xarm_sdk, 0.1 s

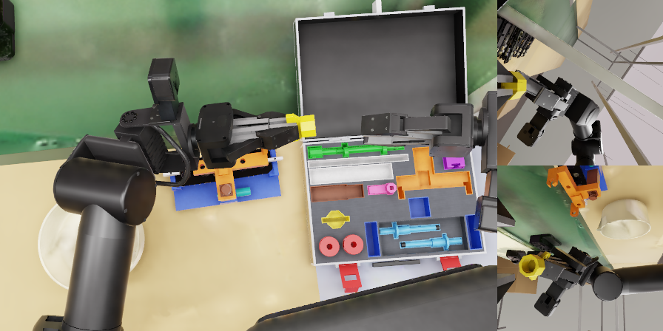R 293 -146 294, 29 91 -30, 7 29 95, 45. L 323 -35 284, -15 -97 17, -81 22 54, 6. Camera 190 50 904, 15 -3 -99, -22 -98 0
right.set_servo_cartesian([293.5, -145.8, 293.8, 107.3, 0.9, 162.6])
right.set_gripper_position(357)
left.set_servo_cartesian([323.2, -34.6, 284.1, 73.0, -55.6, 5.1])
left.set_gripper_position(48)

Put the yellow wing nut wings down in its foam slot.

right.set_servo_cartesian([294.1, -139.1, 291.1, 104.4, 3.5, 166.4])
right.set_gripper_position(360)
left.set_servo_cartesian([317.9, -44.9, 279.4, 69.9, -49.7, 10.2])
left.set_gripper_position(0)
